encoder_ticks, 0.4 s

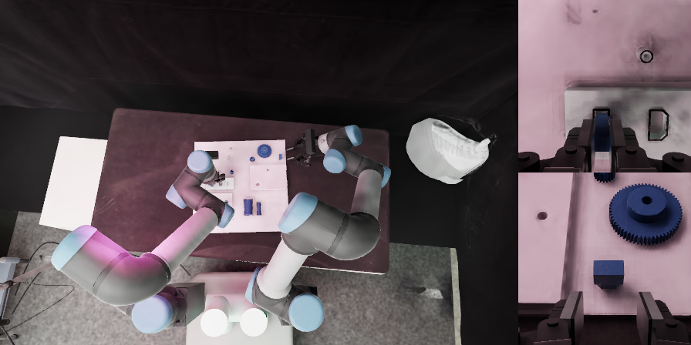R joints -208 -59 101 -106 -52 -128, 587 -235 53, -2 71 -71, 100 2 0, 31. L joints -214 -75 121 -136 -90 -35, 475 91 48, 0 -1 -100, 2 -100 1, 8. Camera 140 -86 1445, 26 -1 -97, -1 -100 1
-315,1372,3201,845,1460,589,31,-386,1195,3425,500,1020,1650,8

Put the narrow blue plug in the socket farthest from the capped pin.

-315,1372,3201,845,1460,589,31,-385,1201,3427,497,1020,1650,0
